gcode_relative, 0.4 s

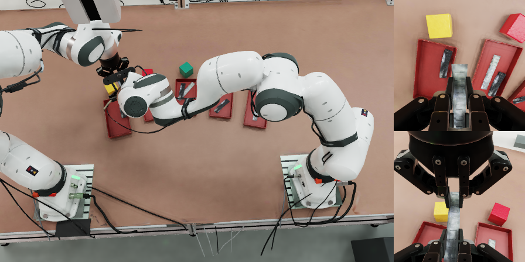R 346 250 182, 64 30 -71, 42 -91 0, 19. L 404 276 187, 0 0 -100, 42 -91 0, 19. Camera -308 -25 1214, 40 -2 -92, -5 -100 0

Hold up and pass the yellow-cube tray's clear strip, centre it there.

T1 G91 G1 X0.0 Y0.0 Z0.0 A0.0 B0.0 C-0.2 S0.0
T2 G91 G1 X-1.2 Y-1.1 Z0.3 A-0.2 B0.0 C0.0 S4.8
